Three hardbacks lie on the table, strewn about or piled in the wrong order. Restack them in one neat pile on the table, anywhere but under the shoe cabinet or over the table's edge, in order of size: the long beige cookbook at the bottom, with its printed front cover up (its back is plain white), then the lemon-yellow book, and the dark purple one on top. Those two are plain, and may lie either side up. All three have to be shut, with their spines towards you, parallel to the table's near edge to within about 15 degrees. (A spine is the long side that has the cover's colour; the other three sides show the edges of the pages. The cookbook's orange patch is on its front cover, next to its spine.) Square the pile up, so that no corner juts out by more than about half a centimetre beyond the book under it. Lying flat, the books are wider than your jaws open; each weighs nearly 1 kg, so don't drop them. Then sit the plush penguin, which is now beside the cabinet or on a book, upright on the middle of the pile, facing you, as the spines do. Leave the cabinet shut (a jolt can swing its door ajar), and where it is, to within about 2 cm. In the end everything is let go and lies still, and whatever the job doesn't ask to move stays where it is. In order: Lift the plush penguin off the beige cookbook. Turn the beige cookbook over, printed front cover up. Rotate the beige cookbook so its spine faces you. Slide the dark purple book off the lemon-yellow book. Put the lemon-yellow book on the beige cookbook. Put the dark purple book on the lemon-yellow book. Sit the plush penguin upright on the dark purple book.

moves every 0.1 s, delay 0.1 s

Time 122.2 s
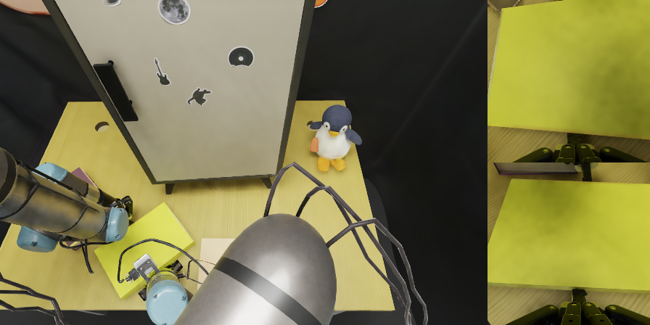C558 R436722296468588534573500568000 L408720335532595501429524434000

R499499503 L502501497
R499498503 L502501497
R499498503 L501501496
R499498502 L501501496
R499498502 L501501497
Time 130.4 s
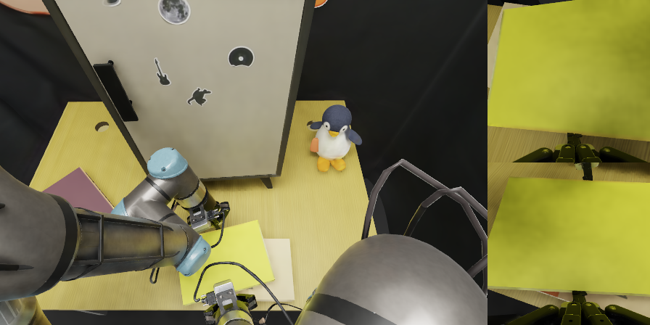C558 R487708279487589544596500529000 L480706326529595488407525472000

R509497499502507500500 L521502494499507500500
R510497499502507500500 L521502493499507500500
R510497499501508501500 L522502493499508500500
R510497499501507501500 L520502493499507500500
R509497499501507501500 L520502493498507500500
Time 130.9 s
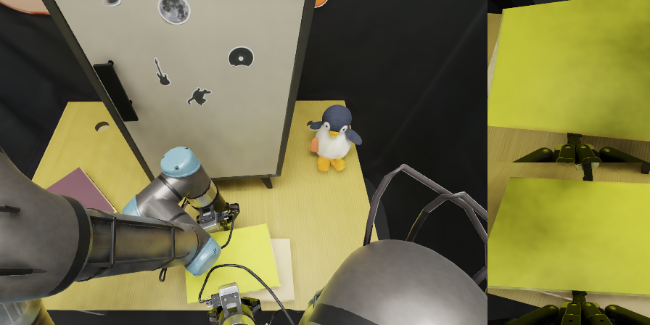C558 R490708278490589545598500522000 L486706325528595486405525479000

R508497499501507501500 L519502494498507500500
R508497500501506500500 L518502494498506500500
R507497500501506500500 L516502494499506501500
R506497500501506500500 L514501494499505501500
R506497501501505500500 L513501494499505501500
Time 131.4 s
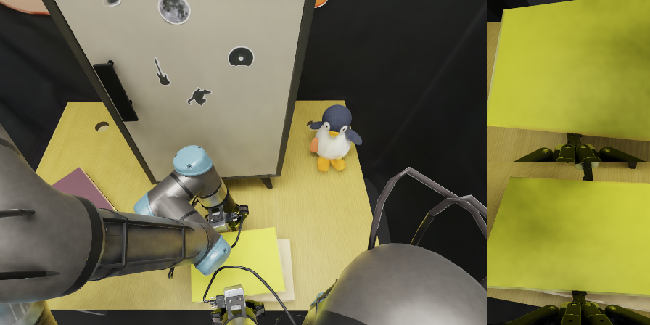C558 R493708277493589545599500515000 L492706324527595484404525485000

R505496501502505500500 L511502495499505501500
R505496501502504501500 L510502495499504500500
R504496502502504501500 L509502495499504500500
R504497502501504501500 L508502495499503500500
R503497502501503501500 L508502495499503500500
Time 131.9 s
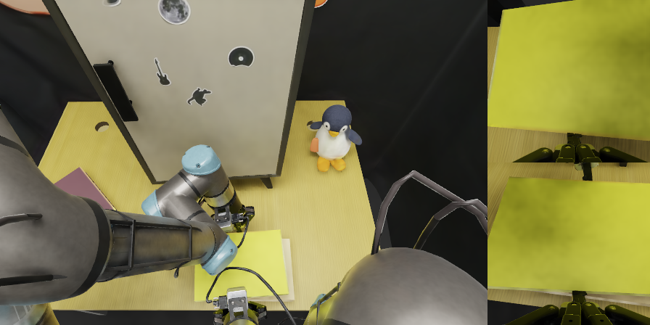C558 R495708276495589546599500511000 L496706323526595483404525489000

R503497502501503500500 L507502496499503500500
R503497502 L506502495499503500500
R503497502501503500500 L505503496
R502498502 L505503496
R502498502 L504503496
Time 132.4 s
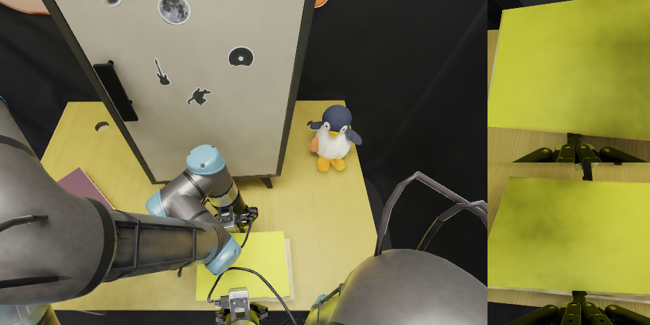C558 R495708276497589546600500508000 L498706323526595482403525492000

R501498502 L504502496499502501500
R502498502501502500500 L504502496
R502498502 L504502496
R502498502 L503503496499502501500
R502498502501502500500 L503503496
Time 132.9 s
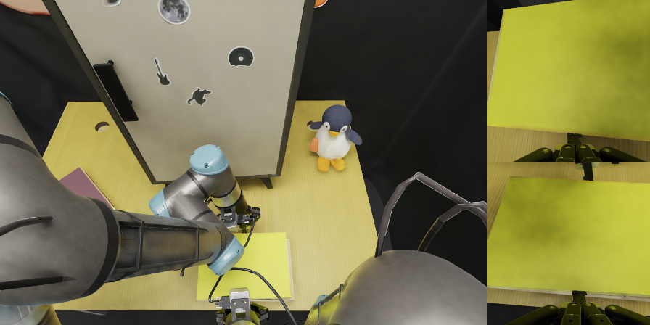C558 R496708276497589545600500507000 L499706323525595482403525494000

R501497503 L503503496
R501498503 L502503496
R501499503502502501500 L502504496499502500500
R501499503 L502505496
R501499503 L501504496
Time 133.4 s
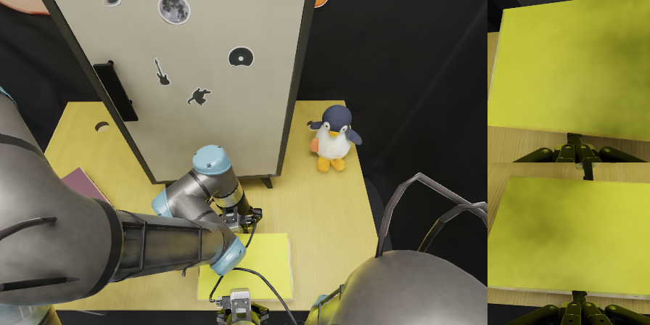C558 R496708276498589545600499505000 L500706323525595482403524495000

R501499503 L501504496
R500498503 L500503496
R500498503 L500502497
R500498503 L500502497
R500498503 L500502497
R500498503 L499502497
R500498503 L499502497
R500497503 L499502496
R500498503 L499503497
R500499504 L500503497
R500500504 L500504498
R500500504 L500504498
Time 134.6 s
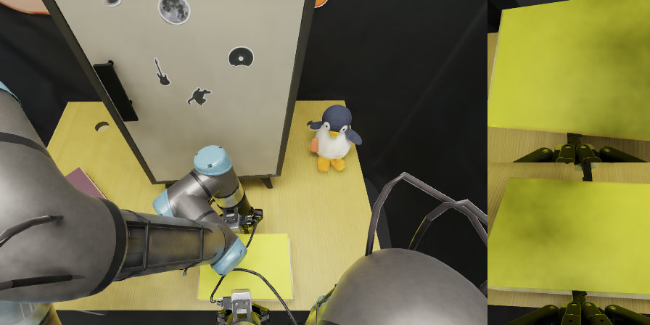C558 R497709276498589546600500505000 L501707323525595482403525496000

R500501504 L500505498
R500501504 L500505498
R500501503 L499505498
R500501503 L499505498
R499501503 L499504499
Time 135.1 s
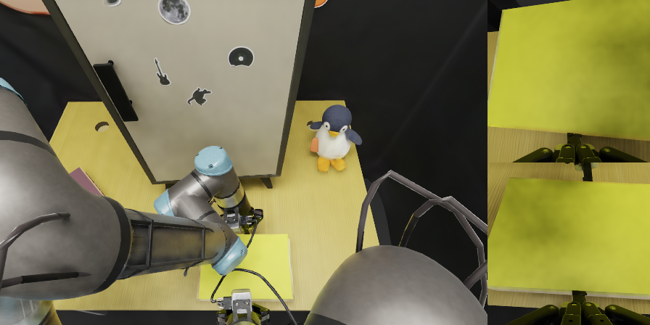C558 R497710276498589546600500505000 L501708323525595481403525496000

R499501503 L499504499
R500501502 L500503499
L500503500
R500500500 L500502501
R500500499 L500502502
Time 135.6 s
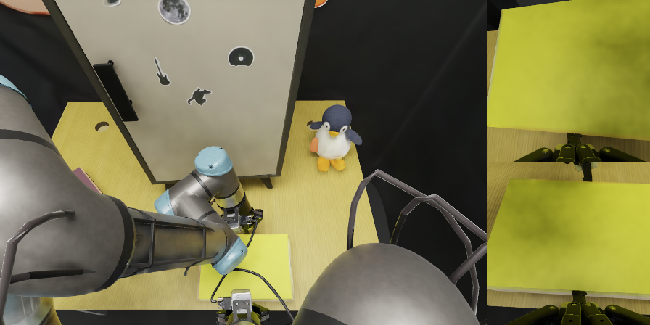C558 R497711276498589546600500504000 L501708323525595481403525496000

R500499495 L499501505
R500498491 L499500509
R500477490 L498479508
R501456491 L498459506
R501457494 L499459503
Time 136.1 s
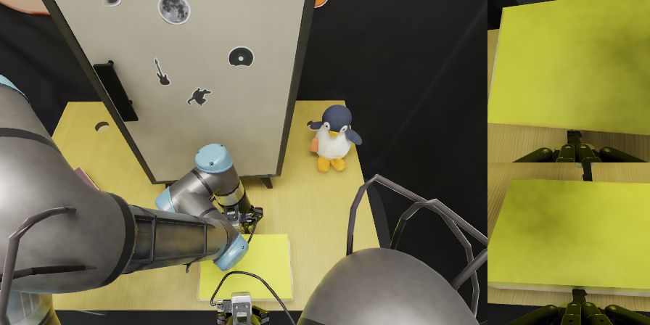C558 R496709275498588547600500504000 L501707324525595481403524496000

R501464496 L499465502
R501478498 L499478501
R501488499 L499488501
R501494499 L499494500
R501497499 L500498500
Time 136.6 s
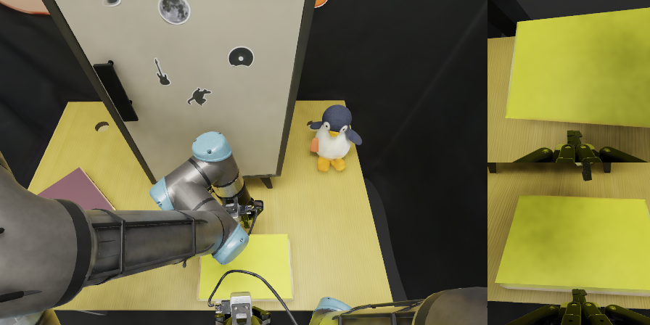C558 R496700274498588547600500504000 L501698325525595480403524496000

R501498499 L500499500
hold
hold
hold
hold
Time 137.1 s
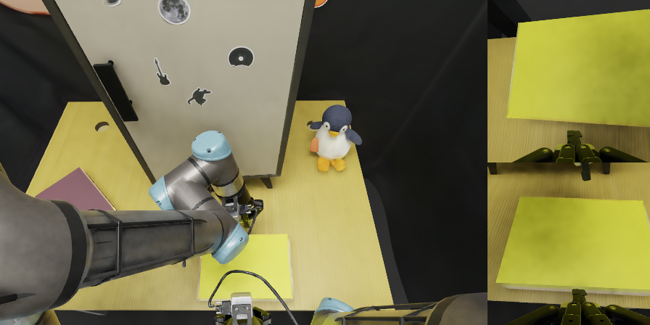C558 R497699273498588547600500504000 L501697325525595481403524496000

hold
L488501501500499500500
L458501501500496501500
L415502497501491503500
L371503488501487504500
L386503487501488504500
L365505472501486505500
L399504475501490504500
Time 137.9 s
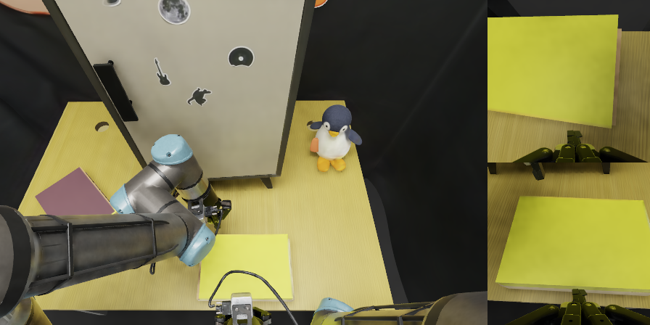C558 R497699273498588547600500504000 L479698325524596483403522488000

L383506459501488504500
L379508445501486504500
L403507452500489504500
L409508447500489504500
L430507454500491503500
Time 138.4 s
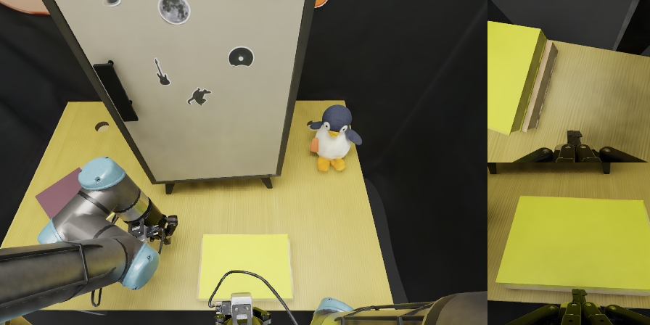C558 R497699273498588547600500504000 L442700313522597487405518475000

L451505466500494502500
L469504477500496501500
L484502487
L492501493
L496501496
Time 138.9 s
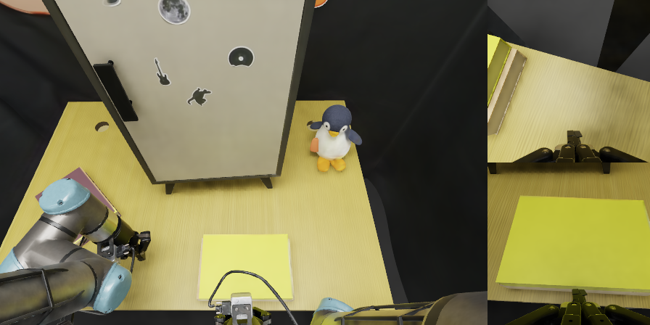C558 R497699273498588547600500504000 L428701303521597489406517469000

L498500498
hold
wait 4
L500500504
L497500516500498501500
L493499533500496502500
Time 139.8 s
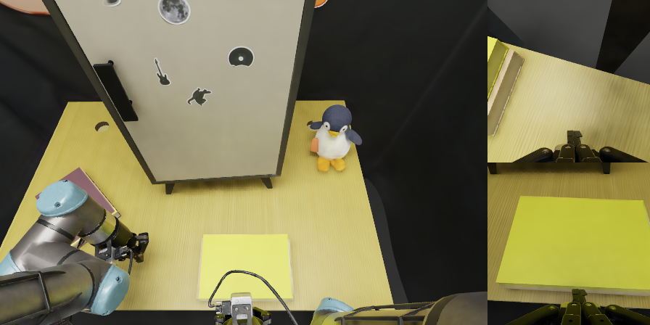C558 R497699273498588547600500504000 L427701303521597489406516469000

L485498555499493502500
L475497576499490503500
L462498594499487504500
L445499608498485505500
L427501617498483505500
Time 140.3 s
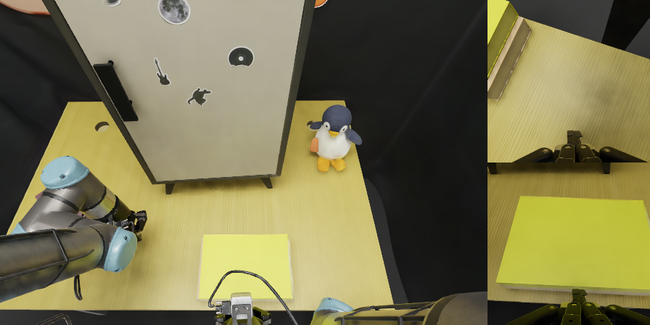C558 R497699273498588547600500504000 L422701320519598489409513461000

L437501591498486504500
L422503592498485504500
L406506589497485504500
L422505570498488503500
L404508570497487503500
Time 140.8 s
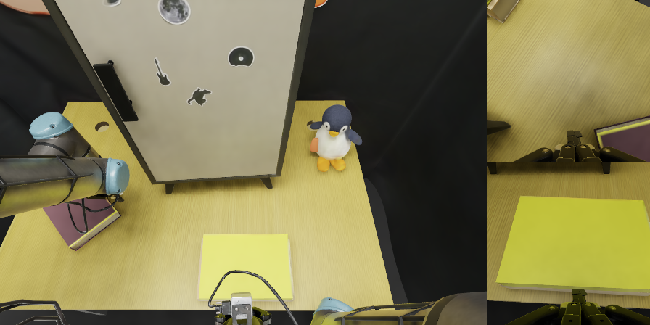C558 R497699273498588547600500504000 L401701350516598490416508447000

L390510565497486503500
L410509550497488502500
L397510546497487502500
L391512539497487502500
L384513533496487502500
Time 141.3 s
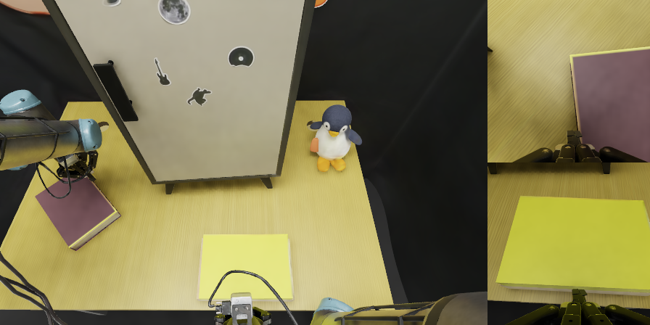C558 R497699273498588547600500504000 L375703367515598489422505437000

L386513525496488502500
L400512517497490502500
L423510510498492501500
L449507505499495501500
L470505502499497500500
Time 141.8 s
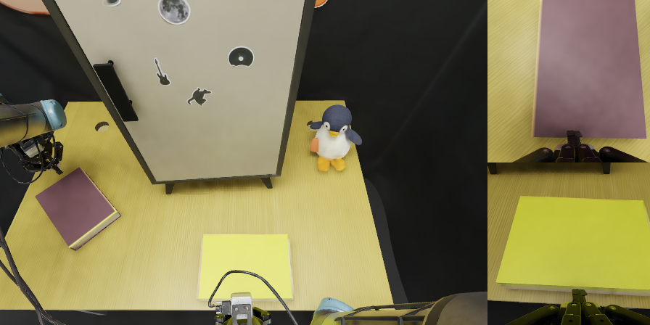C558 R497699273498588547600500504000 L341707375514598487431501427000

L484503501
L492502501
L496501501
L498501501
hold
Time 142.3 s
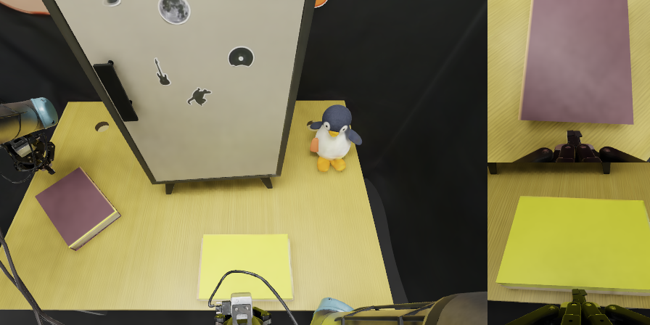C558 R497699273498588547600500504000 L336707376514598487433500426000

hold
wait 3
R494501503
R477502511
R452503523
R425504534499499500500
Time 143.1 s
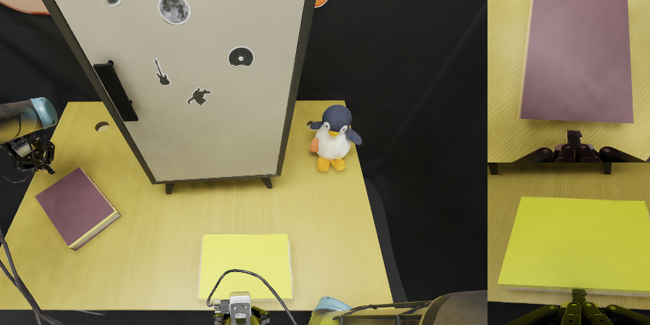C558 R496699274498588547600500504000 L335708376515598487433500426000

R402504544
R385503549
R379502549499498500500
R406501537
R412499532
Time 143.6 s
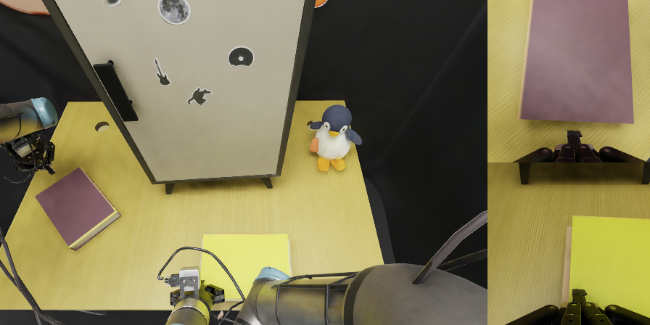C558 R467700287497589546600500505000 L336708376515598487433500426000

R424498527
R438498521
R456499514
R473499508
R485500504
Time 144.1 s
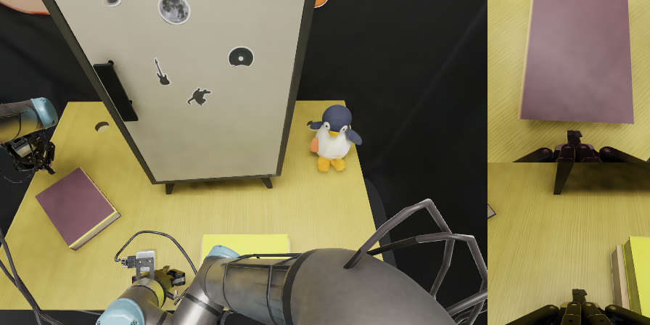C558 R446700295497589546600500506000 L336708376515598487433500426000

R493500502
R496500501
hold
hold
hold
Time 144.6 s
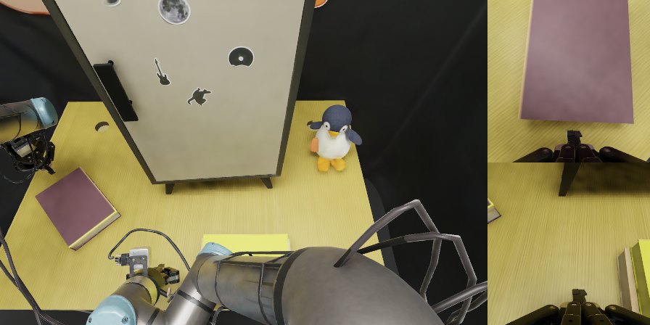C558 R443700296497589546600500506000 L336708376515598487433500426000

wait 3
R497501501500499499500
R486503505498496498500
R470506512496491496500
R450509520494485495500
R432512529491480494500
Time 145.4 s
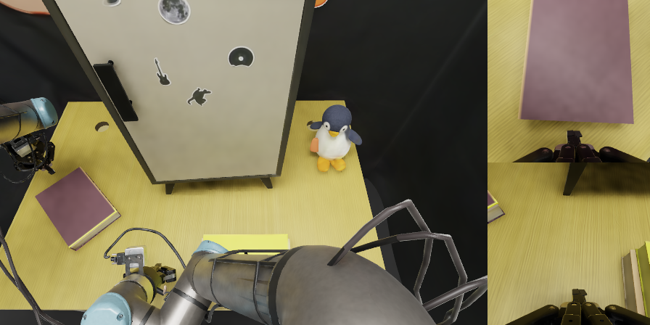C558 R439701297497589545600499509000 L336708376515598487433500426000

R418513536489475493500
R408514541488471493500
R403514545487468493500
R403513546487466494500
R407511546487465495500
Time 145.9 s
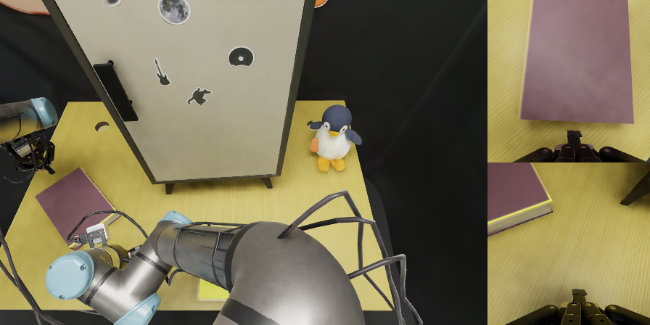C558 R418704306494594535595494532000 L336708376515598487433500426000

R414509544488466496500
R424507540489468498500
R436505535491472499500
R449503529492477500500
R464502521494483500500
